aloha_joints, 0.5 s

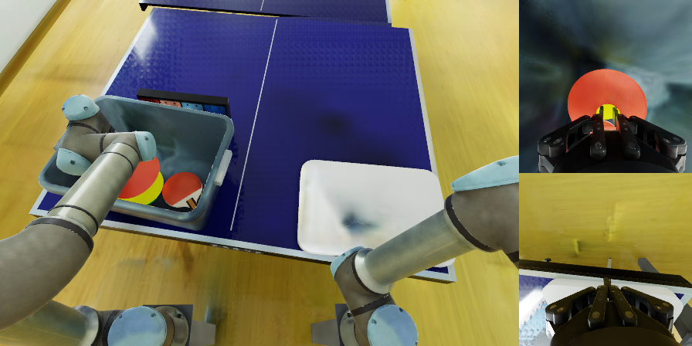R joints 20 -69 107 -112 -74 -156, 360 -687 43, 16 35 -92, -98 12 -13, 1. L joints 93 -83 110 -119 -89 94, 503 468 141, 4 2 -100, 100 0 4, 21. Camera -3 5 979, 50 1 -87, 0 -100 -1
[1.624, -1.441, 1.914, -2.083, -1.560, 1.634, 0.24, 0.348, -1.201, 1.868, -1.957, -1.293, -2.725, 0.01]

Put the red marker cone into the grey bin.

[1.659, -1.316, 1.969, -2.222, -1.575, 1.648, 0.70, 0.348, -1.201, 1.868, -1.957, -1.293, -2.725, 0.00]
